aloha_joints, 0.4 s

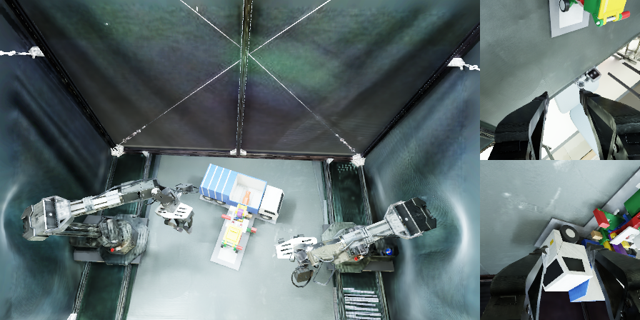R joints 19 -17 38 -25 67 -72, -5 -194 157, 35 19 -92, -23 97 11, 39. L joints 24 -24 35 -32 68 -38, 4 183 217, -37 -39 -84, -24 -84 50, 34. Camera -218 11 1257, 44 -2 -90, 3 -100 3
[0.415, -0.413, 0.605, -0.558, 1.188, -0.659, 0.54, 0.339, -0.305, 0.670, -0.441, 1.168, -1.256, 0.62]

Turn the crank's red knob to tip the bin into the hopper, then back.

[0.304, -0.438, 0.578, -0.397, 1.202, -0.501, 0.55, 0.339, -0.305, 0.670, -0.441, 1.168, -1.256, 0.63]
